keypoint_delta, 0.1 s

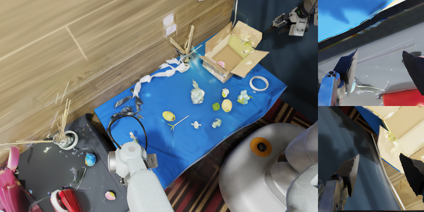R 491 671 692, -19 92 33, -98 -20 -2, 54. L -204 813 95, -32 95 0, 13 5 -99, 57. Camera 897, -6 90 44, 100 6 0

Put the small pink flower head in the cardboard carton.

R500500500500500500500500500 L477493467510504499513504509
